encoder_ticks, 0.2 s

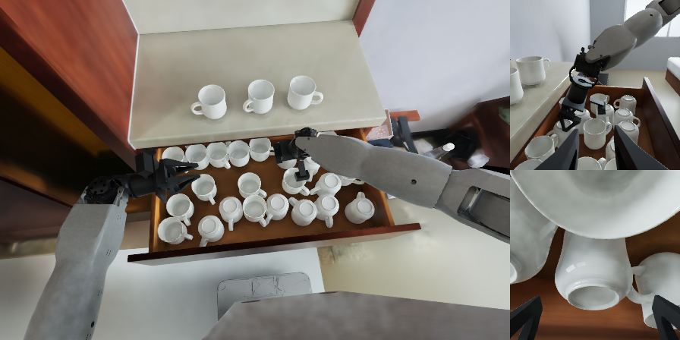R joints -38 -37 74 85 82 31 48, 571 -118 103, 35 4 -94, -10 99 0, 88. L joints -12 31 -2 -100 30 -5 74, 427 174 328, 16 -99 1, -99 -16 0, 28. Torso joints -44. Base. Head -6 66. Camera 166 53 897, 40 -4 -91, -10 -99 0
1618,1630,2886,3010,2979,2403,2599,88,1909,2402,2023,910,2387,1990,2887,28,-44,0,0,2048,1983,2799

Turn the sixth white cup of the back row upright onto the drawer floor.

1619,1643,2890,2981,2991,2399,2580,90,1909,2402,2023,910,2387,1990,2887,30,-44,0,0,2048,1983,2799
